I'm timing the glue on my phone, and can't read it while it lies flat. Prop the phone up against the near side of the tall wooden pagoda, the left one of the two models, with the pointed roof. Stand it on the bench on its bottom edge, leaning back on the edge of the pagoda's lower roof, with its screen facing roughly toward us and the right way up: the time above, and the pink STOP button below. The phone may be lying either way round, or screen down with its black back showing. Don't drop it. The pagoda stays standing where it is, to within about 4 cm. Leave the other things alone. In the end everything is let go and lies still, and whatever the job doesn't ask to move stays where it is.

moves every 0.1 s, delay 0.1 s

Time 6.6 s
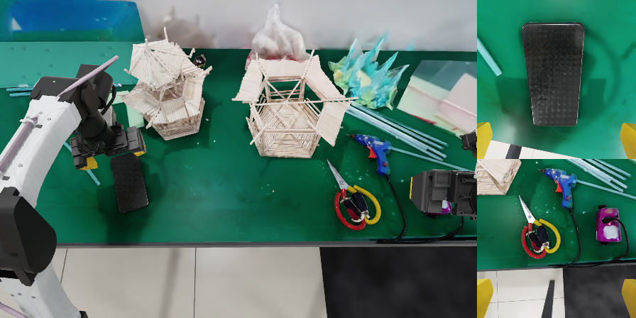C565 R586629297500586550600502496094 L428674336500600504596499526094

L501536485500499500500
L501546477
L500538478
L500524483502499500500
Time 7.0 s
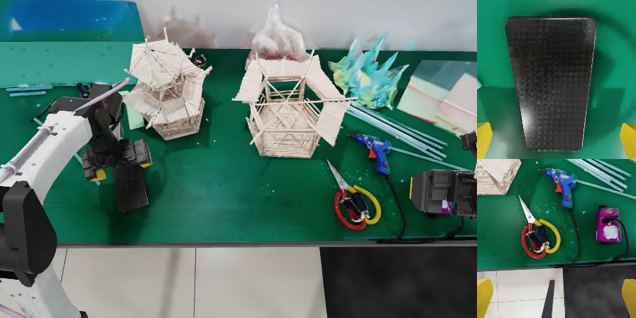C565 R586629297500586550600502496094 L429689333500600502596500527094

L500512491504500500500
L500507492503500500500
L499503494
L499503495
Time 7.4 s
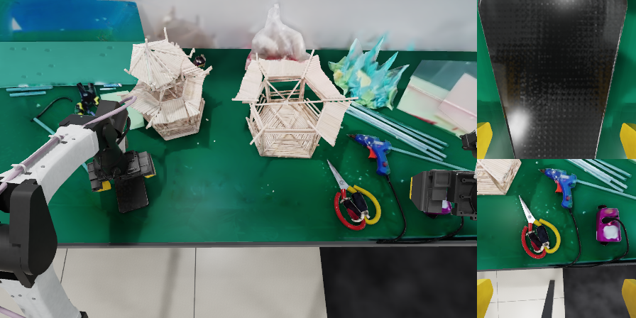C565 R586629297500586550600502496094 L429697331499600503596500527094

L499503495
L499504495
L499504495
L499505496
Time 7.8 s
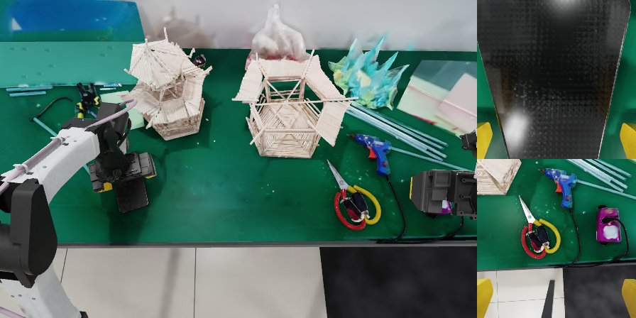C565 R586629297500586550600502496094 L429699331500600505596499527094

L499506496
L499507496
L499507494
L499506493
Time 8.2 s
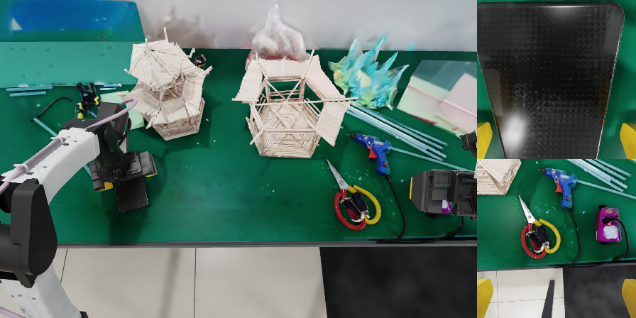C565 R586629297500586550600502496094 L429699332500600507596499527094

L499506493
L499507493
L499507493
L499506493
L499503495
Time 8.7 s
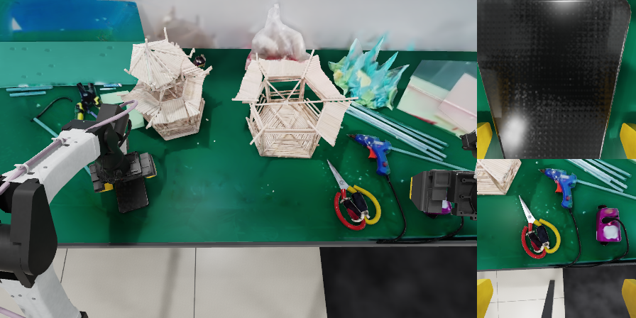C565 R586629297500586550600502496094 L429700331500600506596499527094

L500501498
hold
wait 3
R495501501502501503500 L500501499500500500460
R490503502505501506500 L500501499500500499460
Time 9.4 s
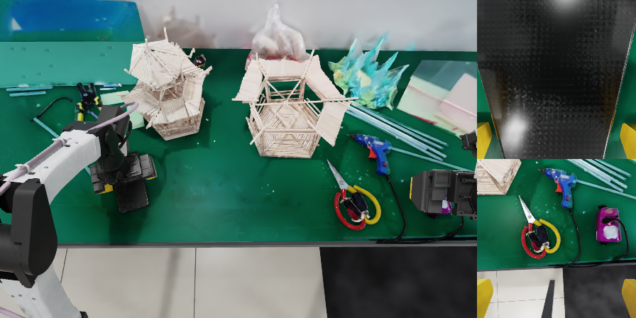C565 R586630297500586550600502496094 L429700331499600506596500527075

R480504503509502512500 L500501499499500499460
R470503503512503517500 L500501498499500499460
R462503502513502522500 L500501498499500499460
R460504502512502525500
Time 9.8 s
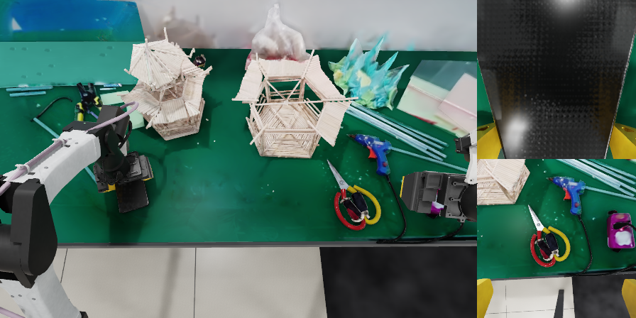C565 R582632299495581558599510495094 L429700331499600506596500527075

R459505503510501527500 L500487499
R458505503509500528500 L500473499
R458504502507499528500 L509450501506508495490
R458504500506498529500 L517429507516516489490
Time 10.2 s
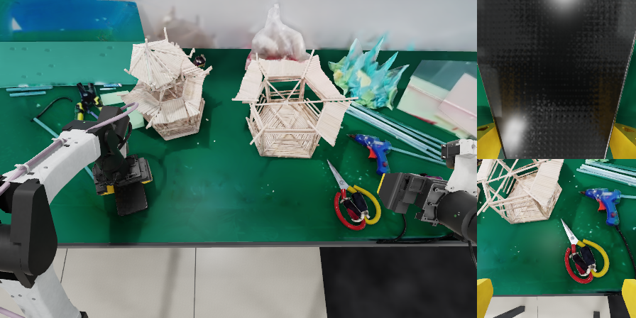C565 R571635301479570568595532496094 L428699328499600500596501527075

R458504500504496529500 L527422513528527483490
R457505500503495529500 L534425511534535480490
R457505500502494529500 L537442503533541481490
R457505498500493529500 L539457496531544483490
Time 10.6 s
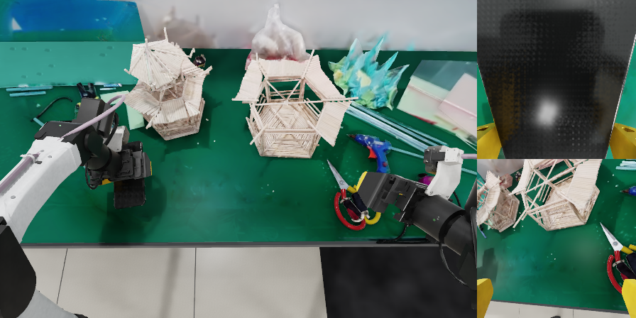C565 R560637303461557573584554502094 L435682329515597521599484503075

R459504497498492529500 L540462495533545485490
R459504496497490528500 L541460494536545486490
R460504495496489527500 L542457494539545488490
R461505494495488526500 L542457493540545489490
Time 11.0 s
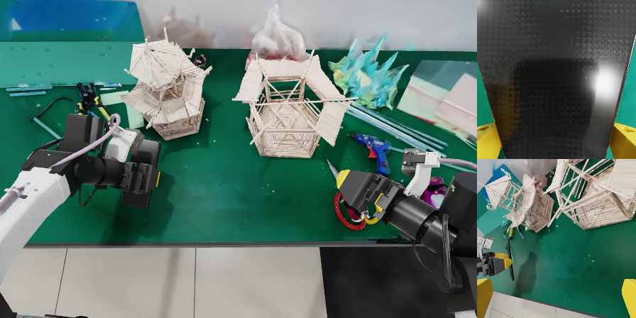C565 R548639305444542571568573510094 L444676326540583538588476458075

R463505494493488524500 L542457492541544491490
R464506495492487522500 L541458491542543491490
R465508495491486521500 L541457490544542492490
R467508495490486520500 L540457488545541493490
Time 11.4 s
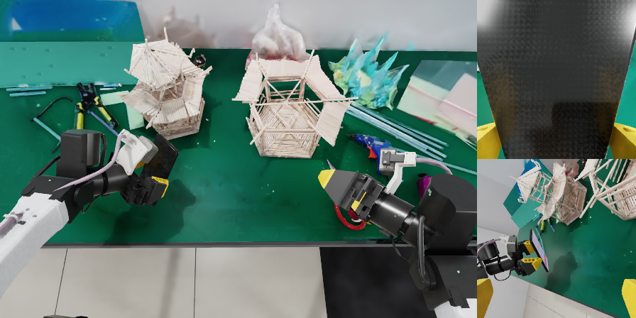C565 R538640306429528564549586516094 L454671324563563545562493422075

R468509494489486518500 L539457486546540494490
R469508494489485517500 L538457485547539494490
R469508493489485516500 L537457485548537495490
R470509493488484515500 L537459484549536495490
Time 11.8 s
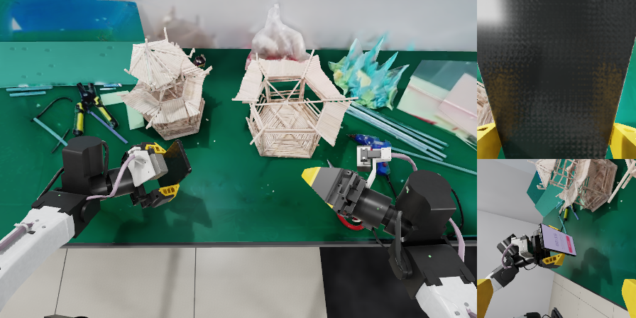C565 R529641307418518554532593518094 L464665322582540542532529410075

R470510492487484513500 L536465483548535496490
R470510493487483512500 L534471482546533496490
R470510492487482512500 L532475482546531497490
R470510492487482511500 L531475482547530496490
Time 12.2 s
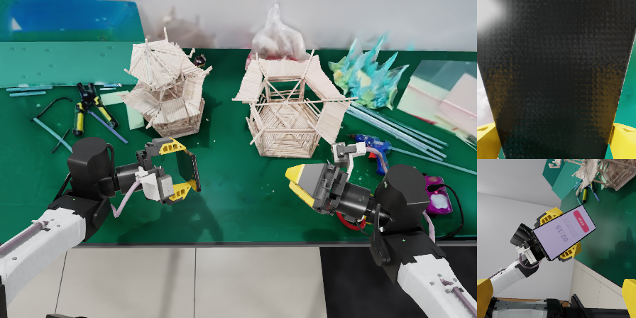C565 R520643307409509541517597515094 L473658319594518529508570429075

R469511492486480510500 L530475483548529496490
R468510493485479509500 L529475484548528496490
R471506494487481508500 L526474487544524496490
R474498496490482507500 L522470491541521495490
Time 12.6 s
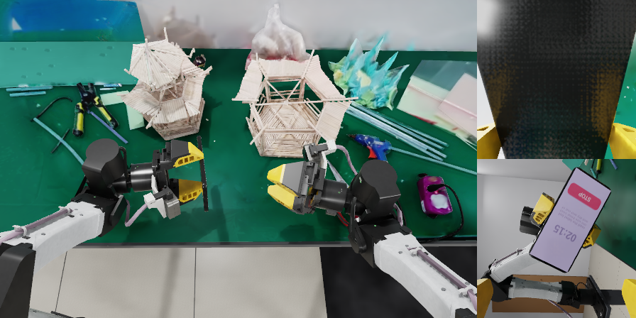C565 R511648307403503523505600506094 L481657315600506507497594465075

R481494496492486505500 L517471494533516495490
R485495497494488503500 L513475496526512496490
R490494496497492502500 L508478498518508497490
R493493497499494502500 L506479500514506497490
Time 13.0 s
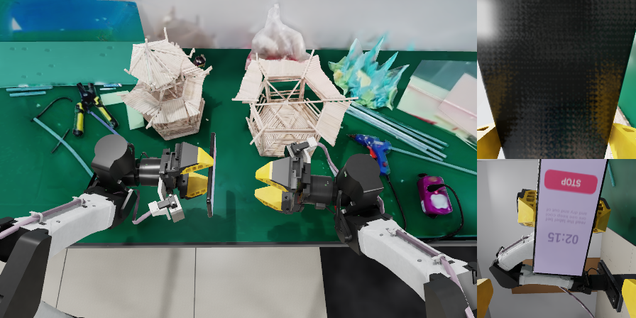C565 R506649306401500512500600497094 L486654313600503494497600491075

R495492498501496502500 L504480502511504497490
R496493499501496501500 L504481503509503498490
R496494499501497501500 L504481503508502498490
R496494499501497501500 L504481503508502498490
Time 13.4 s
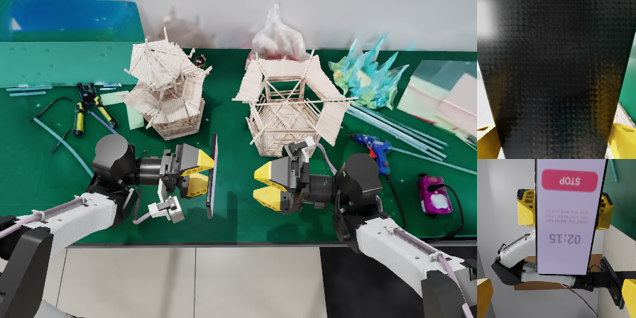C565 R506648306401499510499600497094 L486654313600502492497600496075

R497496499 L503483502507502498490
R498497500 L502488501505501499490
R499498500 L501493500
L501495499
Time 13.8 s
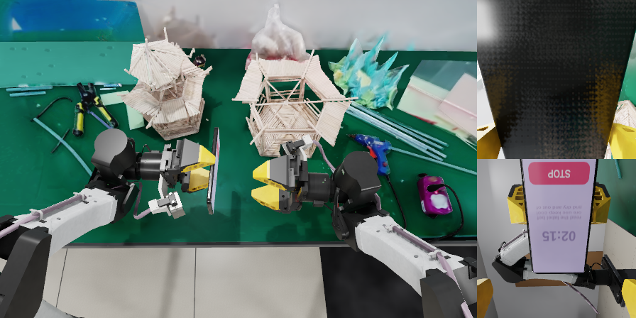C565 R505647305400499508498600497094 L487651314600501490499600502075

L500496499
L500496499
L499496500
L499496500
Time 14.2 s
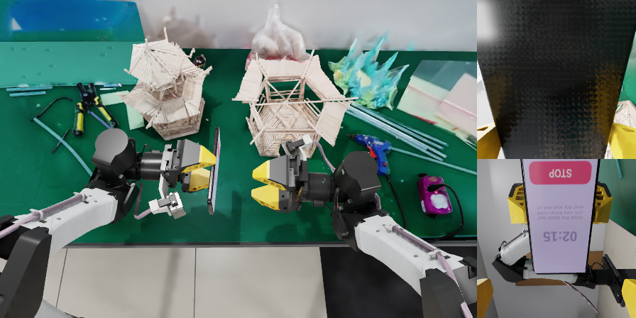C565 R505647305400499508498600497094 L487651314600502490499600502075

L500496500
L500497500
L500498500
hold
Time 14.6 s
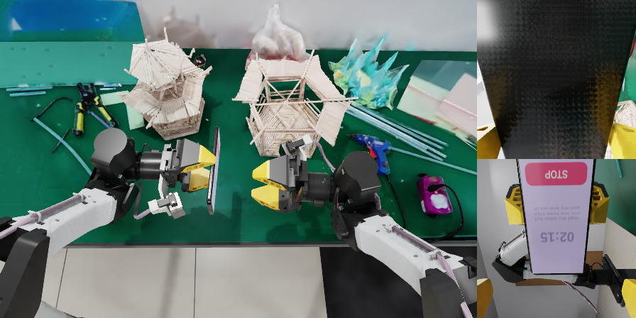C565 R505647305400499508498600497094 L487650314600501490499600503075

hold
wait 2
R500502502510500499500 L500500501489500500490
R501504503521500499500 L500500501479500501490
R501508506540500498500 L500500501460500502490
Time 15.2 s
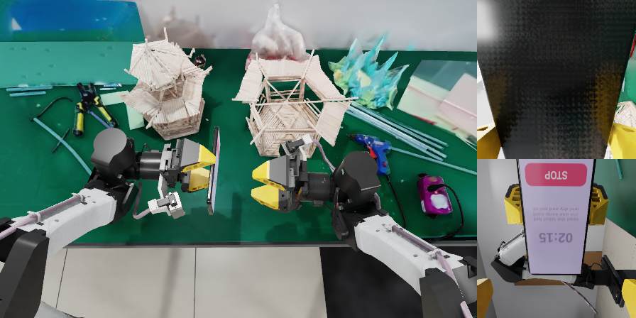C565 R505648306400499507499600501094 L487649313600501490499600499075

R501511508555500498500 L500501501445500503490
R502512510566500497500 L500500501434500503490
R502512511570500497500 L500500501429500503490
R503511511573500497500 L500500501426500503490
